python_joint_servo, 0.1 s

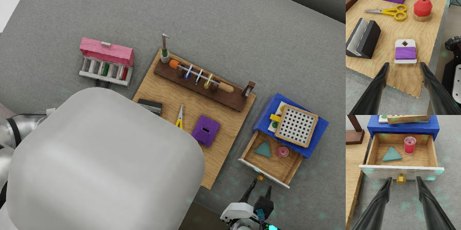R joints -5 -61 61 -17 71 -42 -30, 202 -223 71, 89 1 -45, 2 -100 0, 30. L joints -3 45 -45 1 -13 -21 -11, 160 104 29, 36 -79 -50, -91 -41 -1, 40. Camera 114 -53 1007, 14 8 -99, 49 -87 0
right.servo_j([-0.082, -1.068, 1.063, -0.305, 1.243, -0.733, -0.531])
right.gripper.move(0.030)
left.servo_j([-0.055, 0.790, -0.779, 0.024, -0.222, -0.365, -0.186])
left.gripper.move(0.040)

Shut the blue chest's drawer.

right.servo_j([0.012, -0.825, 0.968, -0.020, 1.133, -0.605, -0.699])
left.gripper.move(0.041)
